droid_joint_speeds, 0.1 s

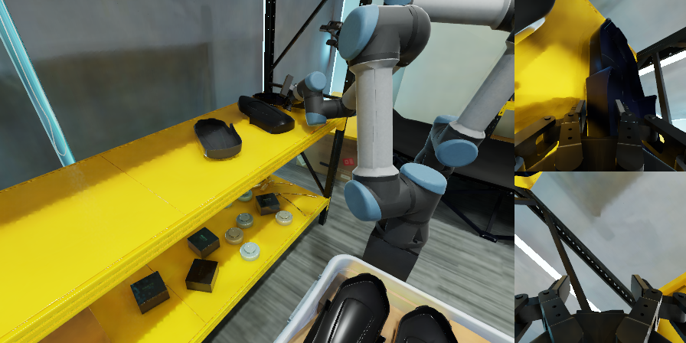R joints -163 -101 99 1 116 43, 506 -71 1100, 99 -16 1, 11 72 68, 70. L joints -216 -66 115 -196 -85 -61, 649 -33 810, 73 -42 -54, 12 -70 71, 32. Camera -26 1004 1231, 53 -64 -55, -77 -64 0

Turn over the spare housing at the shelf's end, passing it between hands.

[0.00, 0.00, 0.00, 0.00, 0.00, 0.00, 0.18, 0.00, -0.22, -0.08, 0.32, 0.00, 0.00, 1.00]
